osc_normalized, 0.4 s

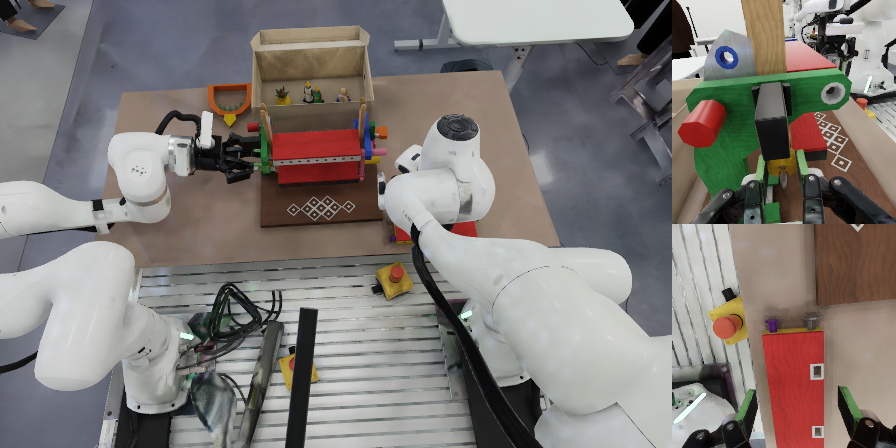R 222 -245 65, -1 0 -100, 100 -2 -1, 83. L 393 128 104, 0 -97 -25, -100 0 0, 30. Camera -193 -21 939, 43 -2 -90, -7 -100 -1

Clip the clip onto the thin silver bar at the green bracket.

[0.001, 0.000, 0.000, 0.001, 0.000, 0.000, -0.99, -0.002, -0.034, -0.012, 0.000, 0.000, 0.000, 1.00]
